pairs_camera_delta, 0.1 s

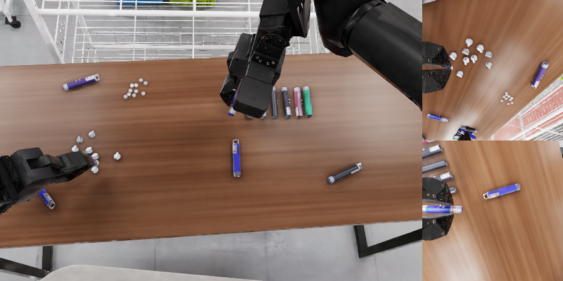R 46 -72 890, -21 42 88, -95 -32 -7, 13. L -218 41 833, 48 -8 87, 71 -54 -45, 2. Camera 901, 5 -34 -94

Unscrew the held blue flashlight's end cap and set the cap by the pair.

R: position x=+6 y=-4 z=+9 rotation rx=+3.2 ry=+3.1 rz=-8.4 grip=-13 | L: position x=-14 y=+2 z=+5 rotation rx=+0.8 ry=-3.6 rz=+6.1 grip=-2
